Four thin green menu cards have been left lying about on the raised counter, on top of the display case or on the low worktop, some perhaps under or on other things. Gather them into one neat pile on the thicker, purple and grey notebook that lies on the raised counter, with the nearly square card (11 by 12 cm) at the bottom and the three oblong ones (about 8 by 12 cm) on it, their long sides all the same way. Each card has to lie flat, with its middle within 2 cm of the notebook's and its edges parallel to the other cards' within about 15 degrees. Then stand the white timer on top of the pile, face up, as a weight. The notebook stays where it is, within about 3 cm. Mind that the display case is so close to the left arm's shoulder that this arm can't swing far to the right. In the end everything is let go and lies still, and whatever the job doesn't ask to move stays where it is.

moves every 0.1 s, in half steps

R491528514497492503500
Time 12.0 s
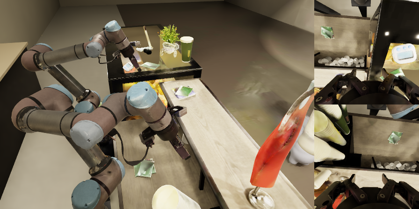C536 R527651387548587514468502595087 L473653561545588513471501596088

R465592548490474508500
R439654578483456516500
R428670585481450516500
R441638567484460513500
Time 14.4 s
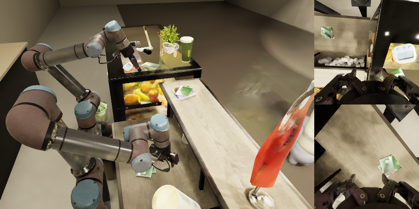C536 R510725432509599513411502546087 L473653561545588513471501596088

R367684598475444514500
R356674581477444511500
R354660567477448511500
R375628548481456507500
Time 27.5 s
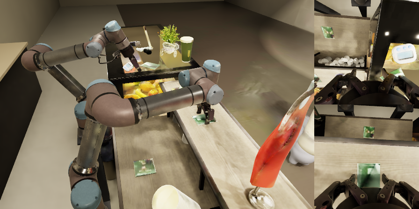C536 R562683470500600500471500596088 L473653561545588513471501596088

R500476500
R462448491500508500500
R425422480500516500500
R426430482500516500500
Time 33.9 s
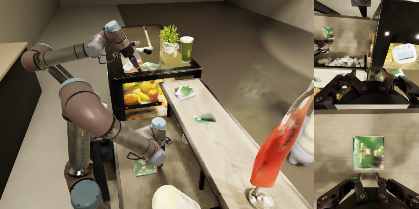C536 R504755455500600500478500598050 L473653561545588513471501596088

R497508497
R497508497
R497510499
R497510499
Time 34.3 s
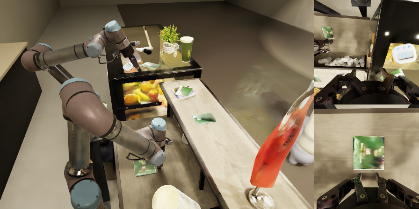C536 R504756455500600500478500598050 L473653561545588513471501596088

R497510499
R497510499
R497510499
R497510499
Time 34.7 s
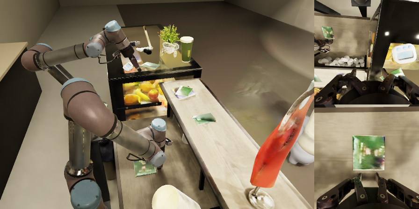C536 R504757455500600500478500598050 L473653561545588513471501596088

R497510499
R500500500
R500500500
R500498500
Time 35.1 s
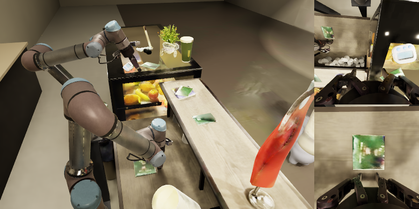C536 R504757455500600500478500598050 L473653561545588513471501596088

R500496500
hold
hold
hold
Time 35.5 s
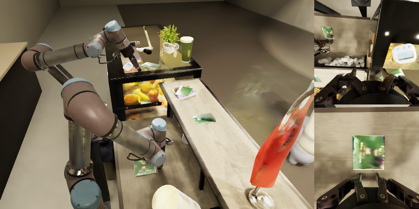C536 R504757455500600500478500598050 L473653561545588513471501596088

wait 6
R497502497
R491504495
R491504495
R491504495
R488504496
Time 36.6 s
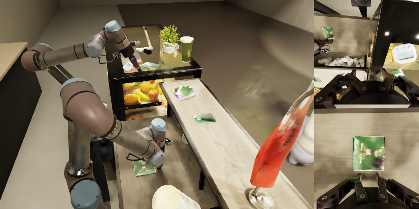C536 R503757455500600500478500598050 L473653561545588513471501596088

R483502494
R481502497
R478500494502502499500
R475500493502504499500
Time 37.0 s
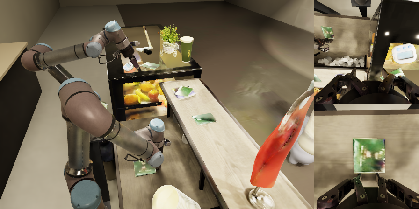C536 R501757454500600500479500598050 L473653561545588513471501596088

R473500491502506499500
R470500490500508500500
R473500491500508500500
R473500491500508500500
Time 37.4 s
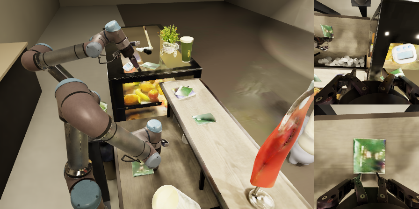C536 R498757453500600501482500598050 L473653561545588513471501596088

R473500491500508500500
R471500492500508500500
R470500490500510500500
R473500491500508500500
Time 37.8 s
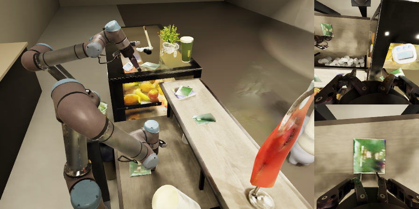C536 R494757452500600500485500599050 L473653561545588513471501596088

R473500491500508500500
R473502491500508500500
R471502492500510500500
R469502493500510500500
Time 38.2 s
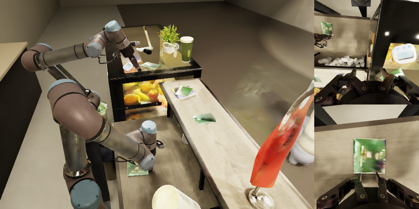C536 R491757451500600500489500599050 L473653561545588513471501596088

R472500494500508500500
R472500494500508500500
R472500494500508500500
R471500492500508500500
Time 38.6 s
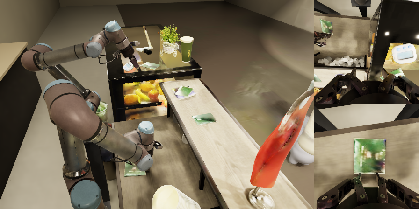C536 R488757450500600500492500600050 L473653561545588513471501596088

R469500493500510500500
R472500494500508500500
R472500494500508500500
R470500495500508500500
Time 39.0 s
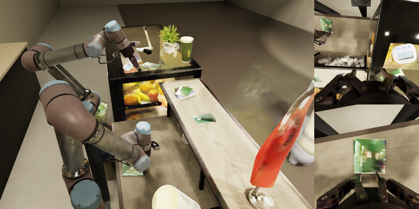C536 R484757449500600500496500600050 L473653561545588513471501596088

R470500495500508500500
R467500494500510500500
R472500494500508500500
R470500495500508500500
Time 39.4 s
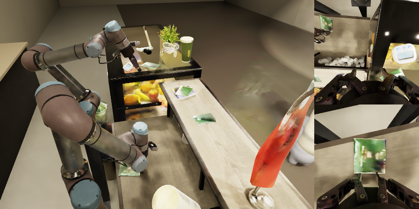C536 R480757448500600500500500600050 L473653561545588513471501596088

R470500495500508500500
R470500495500508500500
R468500496500510500500
R471500497500508500500
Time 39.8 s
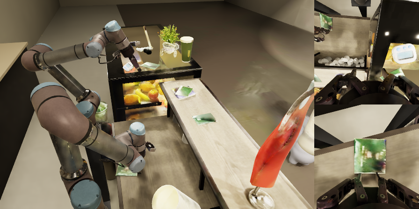C536 R477757447500600500503500600050 L473653561545588513471501596088

R471502497500508500500
R471502497500508500500
R473502498500508500500
R473500498500508500500
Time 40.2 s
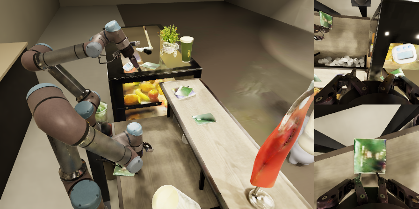C536 R473757447500600500507500600050 L473653561545588513471501596088

R475500497500508500500
R478500498500506500500
R480500499
R482500499500504500500
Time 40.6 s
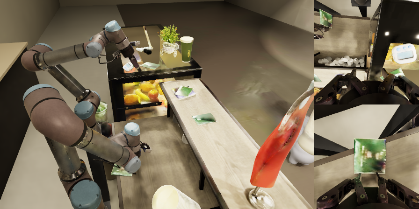C536 R471757447500600500509500600050 L473653561545588513471501596088

R485500500
R485500500500504500500
R487500499
R487500499
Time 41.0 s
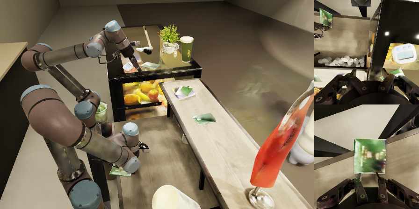C536 R469757447500600500511499599050 L473653561545588513471501596088

R487502499500504500500
R488502498
R489502500
R491500499
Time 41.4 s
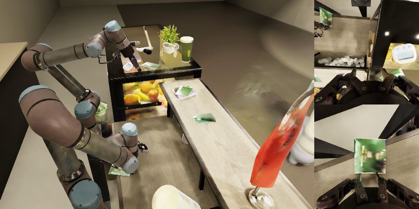C536 R468757446500600500512500599050 L473653561545588513471501596088

R492500501
R492500501500502500500
R491500499
R491500499
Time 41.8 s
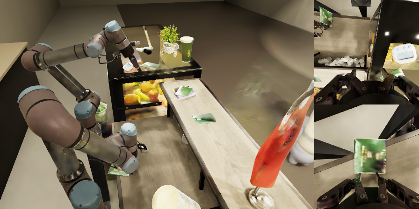C536 R467757446501600501513499599050 L473653561545588513471501596088

R491500499500504500500
R491500499
R491500499
R493500499
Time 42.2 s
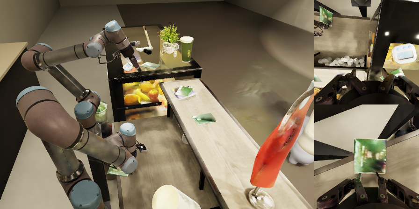C536 R466757446501600501514499599050 L473653561545588513471501596088

R494502500
R496502500
hold
hold
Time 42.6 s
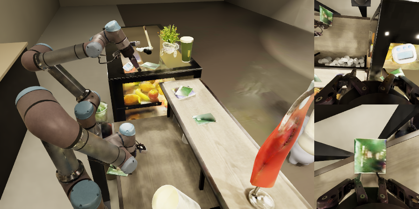C536 R465757446501600501515499599050 L473653561545588513471501596088

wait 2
L506500498498498501500
L523498493494492502500
L550494484488484507500
L582494474481474512500
L614496463474464517500
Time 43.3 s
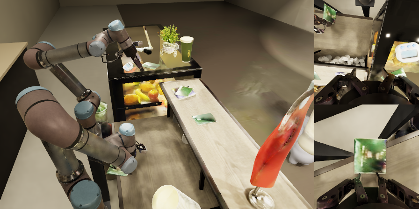C536 R465757446501600501515499599050 L478653559542590512466504594088

L646504450470454523500
L674514439467446526500
L694530429467438530500
L708548421470432532500
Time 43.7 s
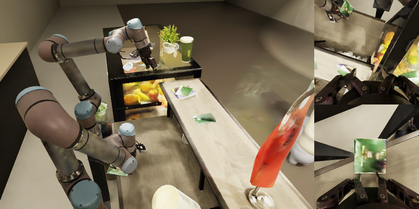C536 R465757446501600501515499599050 L497654553531595507446511583088

L714568415470430533500
L710586410475428534500
L699600410479430534500
L681606413483434533500
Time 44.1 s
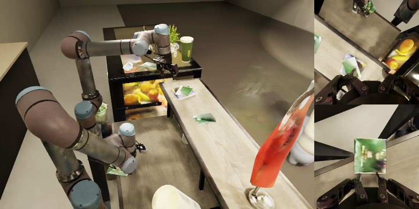C536 R465757446501600501515499599050 L522663543515599503423510563088

L656606421488442530500
L626594433491452525500
L591574448495464519500
L559550466496476512500
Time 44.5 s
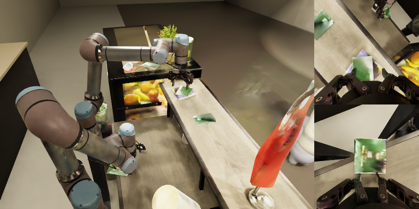C536 R465757446501600501515499599050 L538674535504600501410503544088

L534530478499486507500
L519516488500492504500
L508508493
L505504496
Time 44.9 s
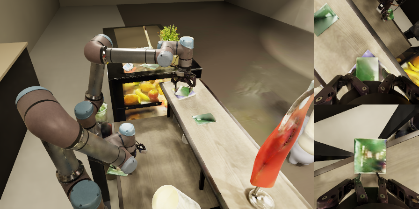C536 R465757446501600501515499599050 L541677533502600501408501540088

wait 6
L500500500
L499502498
L501504497
L500506496
L500506496
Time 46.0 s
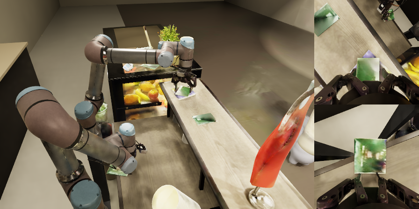C536 R465757446501600501515499599050 L542677532501600501408501540088

L500508496
L500508496
L502508495
L502508495
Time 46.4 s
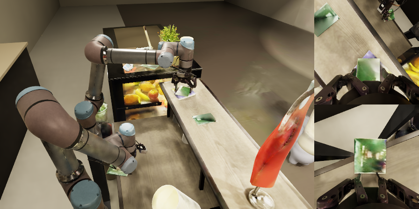C536 R465757446501600501515499599050 L542677532502600501408501540088

L502510495
L502510495
L500510496
L500510496500502500500
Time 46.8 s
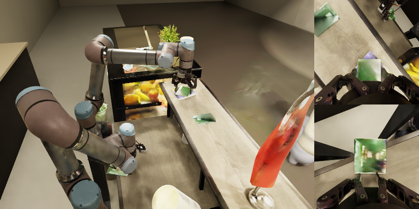C536 R465757446501600501515499599050 L542678531502600501408501540088

L501508497
L501510497
L501510497
L499508498
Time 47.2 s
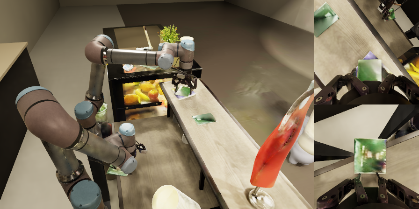C536 R465757446501600501515499599050 L543679531502600501409501541088

L500510500
L500510500
L500508500
L500508500
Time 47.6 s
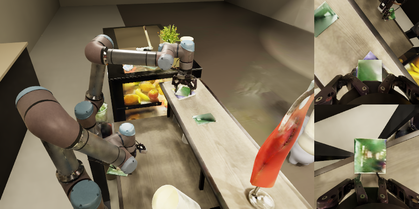C536 R465757446501600501515499599050 L543680531502600501409501541088

L498508501
L498508501
L498508501
L500500500
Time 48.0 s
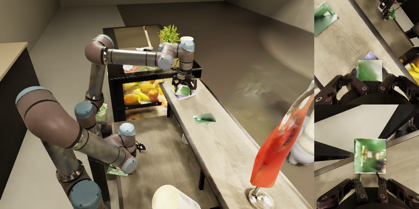C536 R465757446501600501515499599050 L543680531502600501409502541088

hold
L500498500
L500496500
L500494500
L500494500
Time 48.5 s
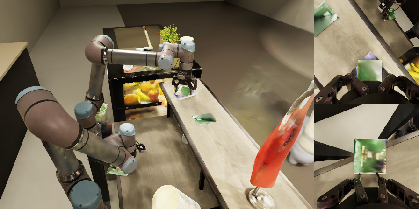C536 R465757446501600501515499599050 L543680531502600501409501541088

L500494500
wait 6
L500502500
L498504501503500501500
L498506501
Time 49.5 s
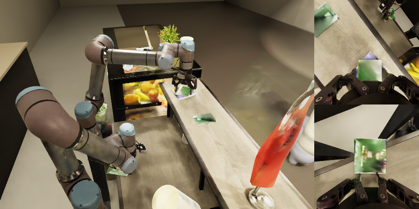C536 R465757446501600501515499599050 L543679530502600501409501541088

L498506501
L498506501
L498504501
L498504501
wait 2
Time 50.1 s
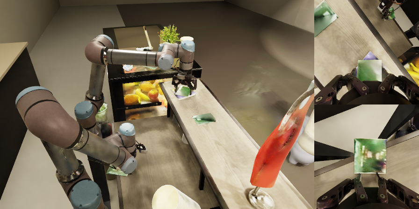C536 R465757446501600501515499599050 L542680531501600502409500541088

hold
hold
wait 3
L500500500500498500495
L500500500500498500495
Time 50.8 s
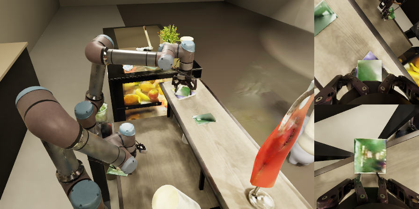C536 R465757446501600501515499599050 L542680531501600502409500541088

L500500500500498500495
hold
L500496500
L498492501
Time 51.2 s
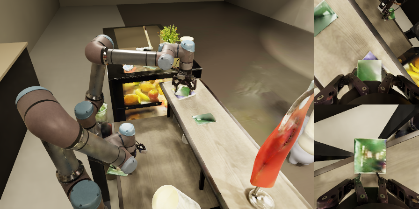C536 R465757446501600501515499599050 L542680531501600502408500540083

L500492500
L501492502
L501494502
L501496502
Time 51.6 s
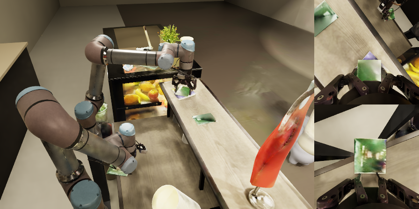C536 R465757446501600501515499599050 L542679531501600502408500540083

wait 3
L502500499500500500505
L502502499500500500505
L502504499500500500505
L501506497500500500505
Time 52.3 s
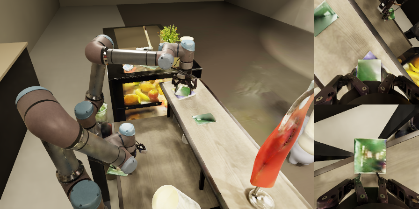C536 R465757446501600501515499599050 L542679531501600502408500540088

L501506497
L501504497
L499504498
L499504498
L499504498
hold
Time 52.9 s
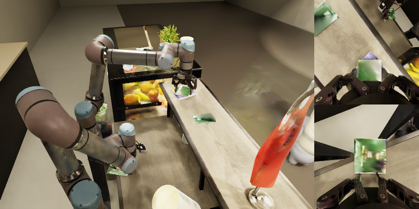C536 R465757446501600501515499599050 L542679531501600502408500540088

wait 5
L501500502
L501502502
hold
hold
L500502500500500500495
L500500500500498500495
